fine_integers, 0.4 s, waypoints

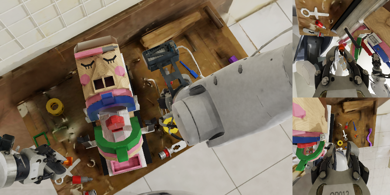R 395 -119 267, 46 5 -88, 16 -99 3, 31. L 314 174 176, 3 -62 -78, 73 -52 44, 14. Camera 175 1 1114, 25 -6 -97, -25 -97 0
39501,-11929,26724,-30288,-2471,-7521,3145,31422,17383,17568,22880,10045,-3151,1409

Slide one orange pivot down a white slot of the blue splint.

39500,-11929,26719,-30301,-2455,-7525,3227,37362,14537,21776,17902,10245,-5704,0
